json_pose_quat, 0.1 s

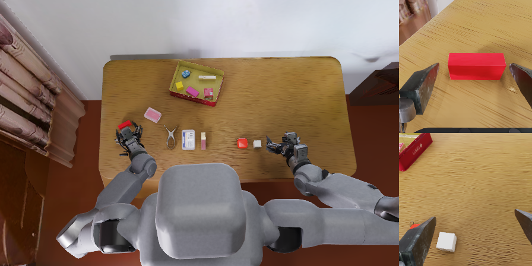R 376 -333 153, 75 15 -65, 20 -98 0, 87. L 473 347 25, 76 43 -50, 49 -87 0, 79. Camera -11 1 1405, 31 0 -95, -2 -100 0
{"right": {"position": [0.376, -0.333, 0.153], "rotation": [0.043, -0.903, -0.092, -0.418], "gripper": 0.087}, "left": {"position": [0.473, 0.347, 0.025], "rotation": [0.128, -0.837, -0.218, -0.486], "gripper": 0.079}}

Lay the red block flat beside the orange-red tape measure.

{"right": {"gripper": 0.088}, "left": {"position": [0.474, 0.347, 0.024], "rotation": [0.127, -0.837, -0.217, -0.486], "gripper": 0.040}}
